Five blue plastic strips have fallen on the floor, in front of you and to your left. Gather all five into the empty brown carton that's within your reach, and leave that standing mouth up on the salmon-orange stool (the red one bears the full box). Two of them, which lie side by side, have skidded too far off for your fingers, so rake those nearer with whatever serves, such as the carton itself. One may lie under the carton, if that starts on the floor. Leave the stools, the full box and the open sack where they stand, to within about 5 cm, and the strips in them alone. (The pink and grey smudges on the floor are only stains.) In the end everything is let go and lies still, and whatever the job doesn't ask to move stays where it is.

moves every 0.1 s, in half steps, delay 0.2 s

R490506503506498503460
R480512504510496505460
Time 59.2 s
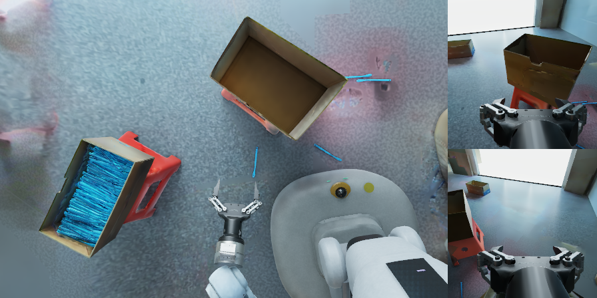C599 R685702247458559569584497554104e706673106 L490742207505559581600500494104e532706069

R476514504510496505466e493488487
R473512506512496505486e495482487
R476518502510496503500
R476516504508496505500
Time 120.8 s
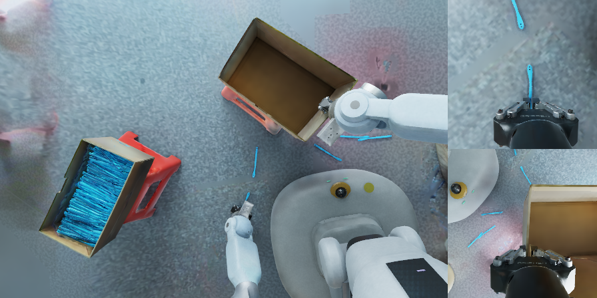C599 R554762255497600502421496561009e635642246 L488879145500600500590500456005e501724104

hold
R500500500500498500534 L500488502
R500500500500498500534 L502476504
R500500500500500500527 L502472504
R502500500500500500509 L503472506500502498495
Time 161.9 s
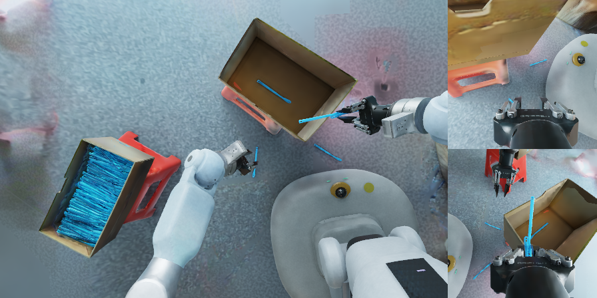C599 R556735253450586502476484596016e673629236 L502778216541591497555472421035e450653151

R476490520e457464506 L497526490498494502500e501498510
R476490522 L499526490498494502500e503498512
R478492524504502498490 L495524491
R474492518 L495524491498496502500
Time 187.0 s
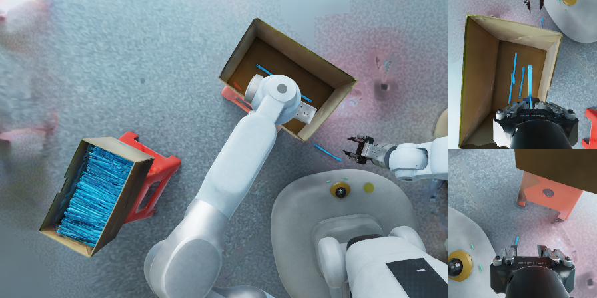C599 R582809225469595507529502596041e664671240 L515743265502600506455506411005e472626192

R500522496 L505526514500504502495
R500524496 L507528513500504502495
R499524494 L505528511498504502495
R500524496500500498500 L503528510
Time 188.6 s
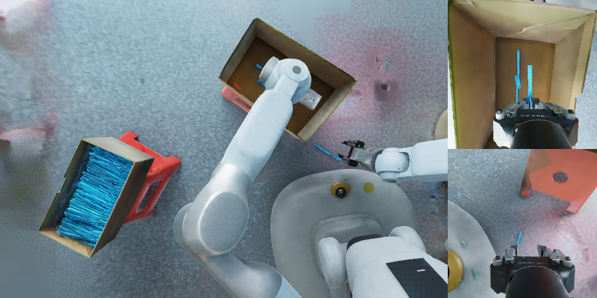C599 R581827220473596507528501596041e658686236 L519763273500600503446502416005e482638205

R502516498 L500520502498502502495
R500516496500500498500 L498520502e502522504
R498520496 L498526504e500528504
R501524494e501526486 L500532500
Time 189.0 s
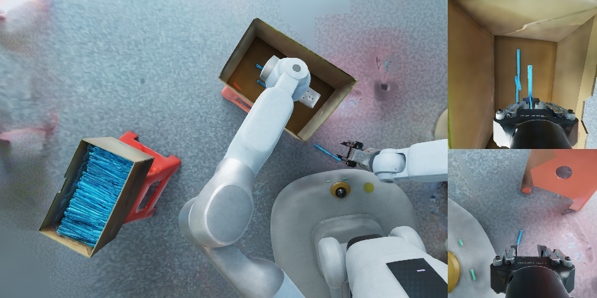C599 R581831219474596507528501596041e656690235 L519767274499600502445501416005e483642207

R502526496e503526486 L500532502
R502526496500500498500 L502530504
R500524498 L502532502498502500495
R500524496 L500532502
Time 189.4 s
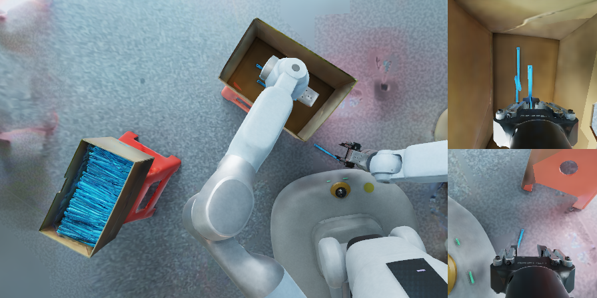C599 R582836218474596507528500596041e655694233 L520773274499600502446501416005e484646208

R503524494500500498500 L498532502
R502516496 L498522500
R500516498e503518488 L498522500
R502522498e505522484 L498526502
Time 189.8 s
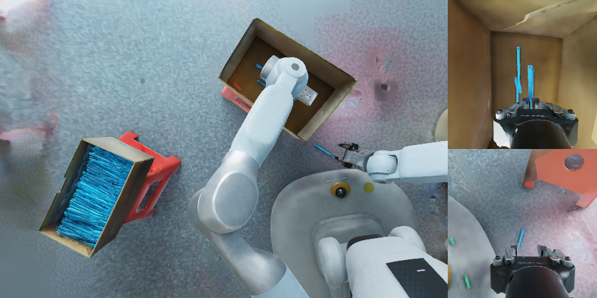C599 R581840217475597507527500596041e653697232 L520778274499600501445501416005e486650209

R505526494 L498534500
R504524496500502498500 L498534500e504530502
R498522496 L498532500e504532500
R498524498 L500530498
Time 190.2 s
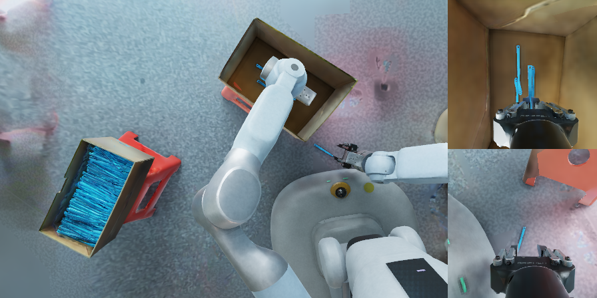C599 R582845216475597507527500596041e653701229 L520784275499600501445501417005e487654210

R500524498 L500530500498500498495
R500522498e504522482 L502528502
R502518498500500498500e506520482 L500522504
R504518496 L500514502
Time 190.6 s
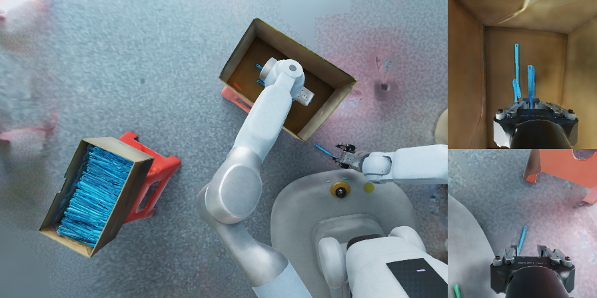C599 R581849215475597507527500596041e651704227 L520790274500600500445500417005e488658210

R502518500 L500512500
R500516498 L500510500
R500514500 L500510500
R500514500 L500510500
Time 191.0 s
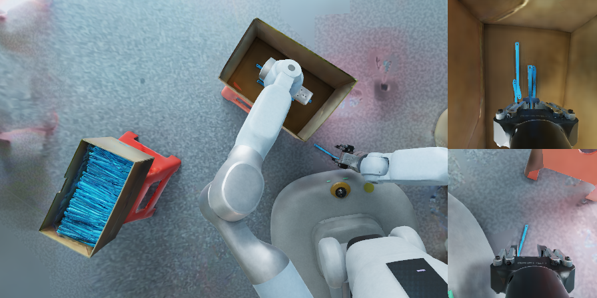C599 R581853214476597507528500596041e651707225 L520792274500600500445500416005e489661211

R500514498e505516484 L500508500
R502512498e509516485 L500508500
R506512499 L498508500
R504510500 L498508500
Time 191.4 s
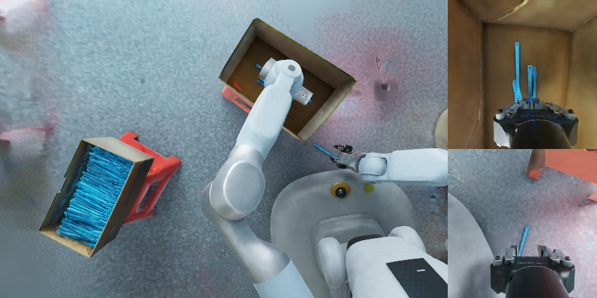C599 R581855213476597507527500596041e651709223 L520794275500600500445500416005e489661211

R502510500 L498508500
R498508498 L498506500
R500510500 L498506498
R500510500 L500508500
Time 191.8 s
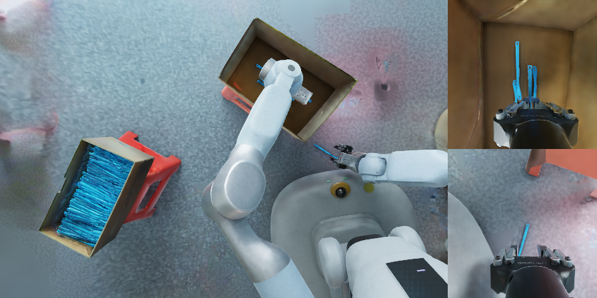C599 R581857213476597507528500596041e651711221 L520795275500600500445500416005e490662211

R500510498e507512487 L500508500
R502510498e509514485 L498508500
R504510498 L498506500
R506510503 L498508498
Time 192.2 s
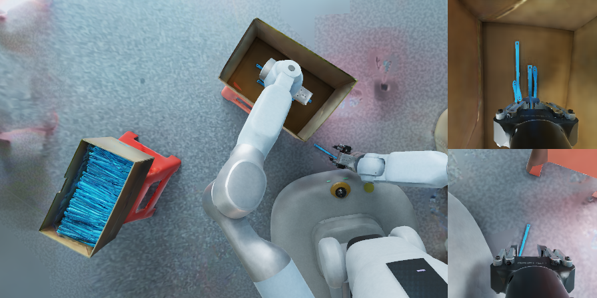C599 R580859213476597507527500596041e651713220 L520795275500600500445501416005e490663211

R502506502 L500506498
L498504498
hold
hold
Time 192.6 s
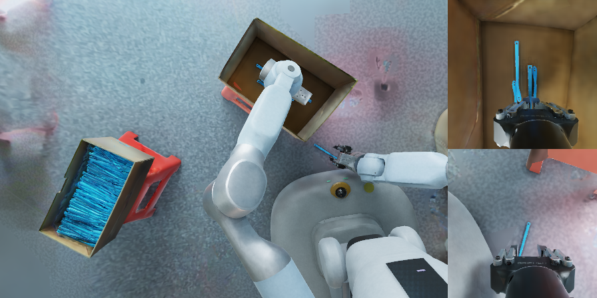C599 R581861213476597507528500596041e650714218 L520796274500600500445500416005e490663211

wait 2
R496510500
R492522499
R492528499
R494528503
R496528504
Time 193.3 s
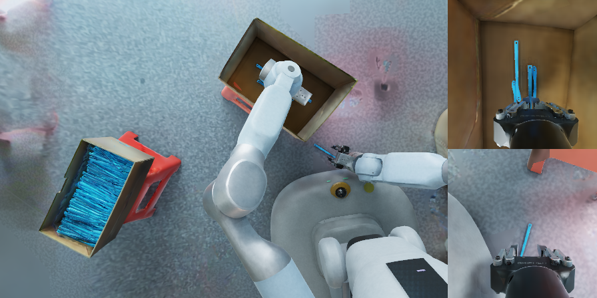C599 R580863212476597507528500596041e649716217 L520796274500600500445500417005e490663211

R496524504e492522473
R498522502e496522474
R498520500
R498518502
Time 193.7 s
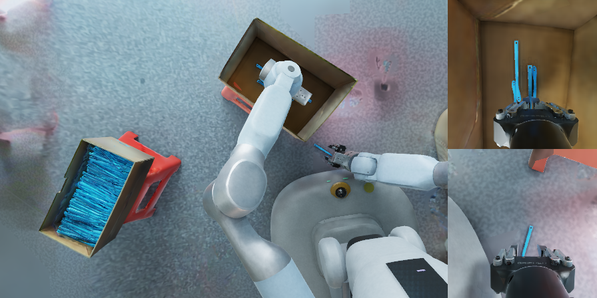C599 R578869213476597507528500596041e645720213 L520796274500600500445500417005e490663211

R498516504
R502516504
R502514502e500514480
R502512500e502514480
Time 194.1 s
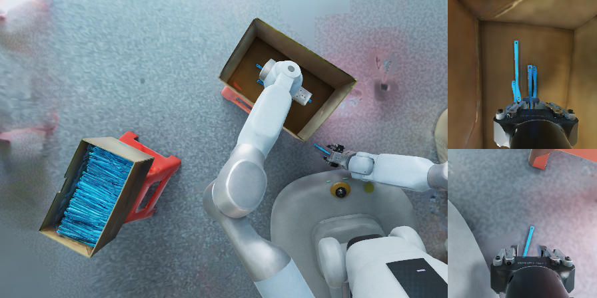C599 R577872213476597507528500596041e643722209 L520796274500600500445500417005e490663211

R504512498
R506512503
R500510502
R502510500
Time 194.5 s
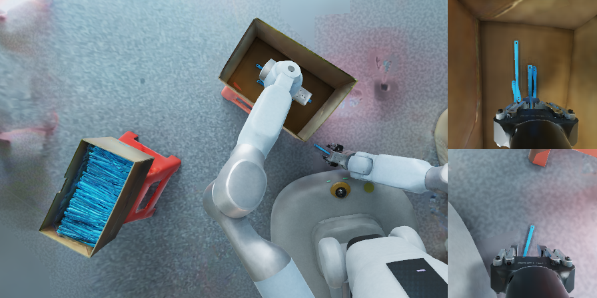C599 R577874213476597507528500596041e642724207 L520796274500600500445500417005e490663211

R502510500
R502510500
R502510502e500512482
R502508502e502512482
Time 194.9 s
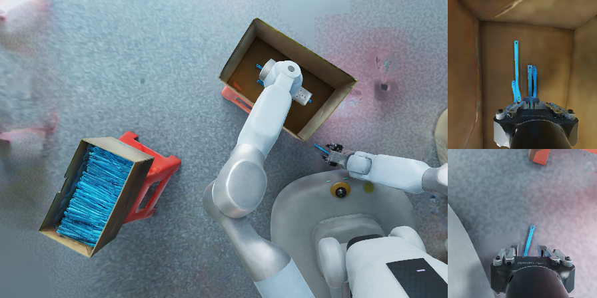C599 R577876213476597507528500596041e641725205 L520796274500600500445500417005e490663211

R504508498
R506508501
R502506500
R502506502
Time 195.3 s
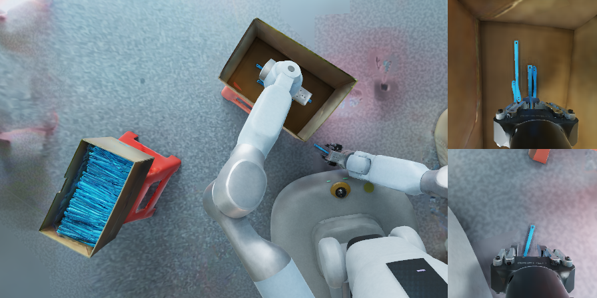C599 R577878213476597507528500596041e641726203 L520796274500600500445500417005e490663211

R502506502
hold
hold
hold
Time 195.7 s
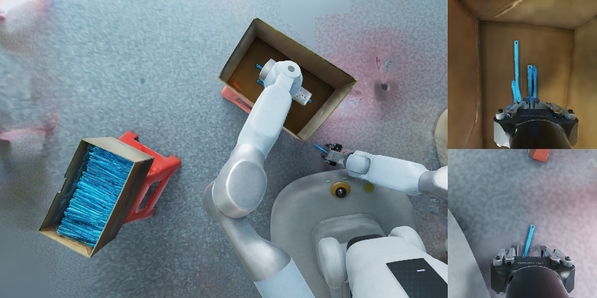C599 R577879213476597507528500596041e640727202 L520796274500600500445500417005e490663211

hold
R502502498500500498460
R502502498500500498460
R502500498500502498471
R502500500500502500491
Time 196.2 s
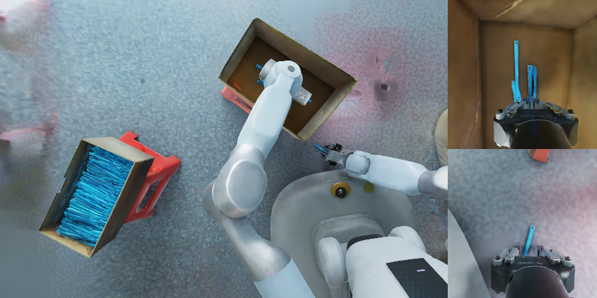C599 R577879213476597507528500596009e639727202 L520796274500600500445500417005e490663211

R500500500498500500495
R504500500500500500495
R502498504500500500495
hold
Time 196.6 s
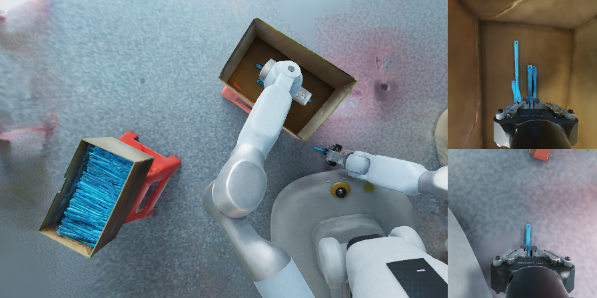C599 R577879213477597507528500596006e639727202 L520796274500600500445500417005e490663211

hold
hold
hold
hold
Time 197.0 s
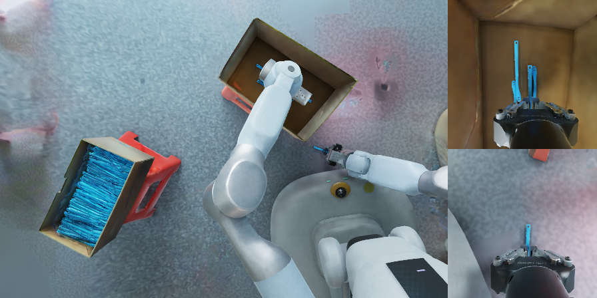C599 R577879213476597507528500596006e640727203 L520796274500600500445500417005e490663211

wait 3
R504490500 L500500500500500500531
R506478503 L500500500500500500531
R502470504 L500500500500500500524
R496468502 L500500500500500500508
R498468500
